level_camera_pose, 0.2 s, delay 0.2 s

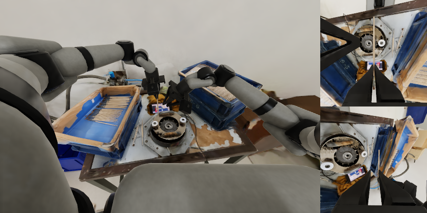R 28 346 358, -61 79 -1, -79 -61 -7, 19. L -16 358 418, 16 98 -14, -99 16 -6, 4. Base. Camera 607, 0 71 70, 100 0 0
R507586339439579499421439493019 L496589355516598486401516494004 B500500500

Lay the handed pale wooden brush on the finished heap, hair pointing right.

R505590339438579498422439492021 L499590355516598486401515495000
